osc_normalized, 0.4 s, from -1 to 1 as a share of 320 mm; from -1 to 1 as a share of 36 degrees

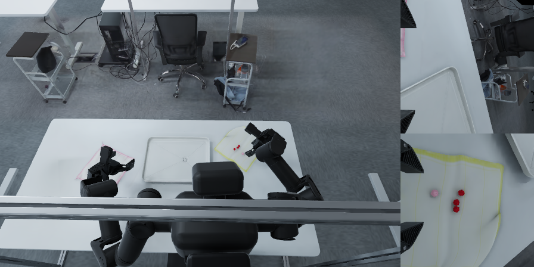R 476 -229 89, 26 29 -92, 83 -56 7, 70. L 378 446 165, 77 -28 -58, -36 -93 -3, 108. Camera -194 29 1246, 55 2 -83, 2 -100 -1

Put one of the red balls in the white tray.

[0.032, 0.063, -0.025, -0.073, 0.060, 0.087, -0.30, 0.000, 0.000, 0.000, 0.000, 0.000, 0.000, -1.00]
